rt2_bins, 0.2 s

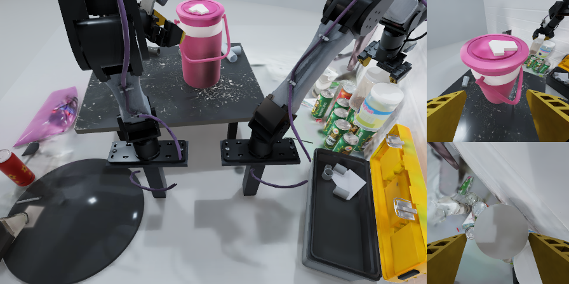R 289 -599 281, 27 -38 -88, -86 -52 -3, 93. L 287 85 428, 53 -75 -40, -82 -57 -1, 93. Camera -409 2 749, 64 -4 -76, -4 -100 2

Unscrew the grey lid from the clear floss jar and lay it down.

0 128 128 128 128 128 128 0 128 128 128 128 128 128 0
